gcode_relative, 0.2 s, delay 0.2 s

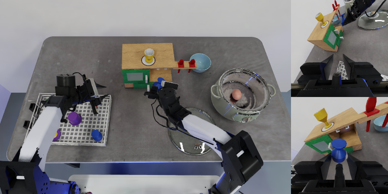R 447 -54 141, 85 24 -47, 4 -91 -41, 44. L 399 178 186, 50 -62 -60, -86 -30 -40, 31. Camera -4 8 915, 46 -1 -89, 0 -100 1

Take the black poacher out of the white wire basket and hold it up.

T1 G91 G1 X2.4 Y-7.3 Z-4.7 A-6.0 B-2.0 C-0.8 S0.0
T2 G91 G1 X2.4 Y18.1 Z-6.6 A-5.2 B10.0 C12.3 S29.6
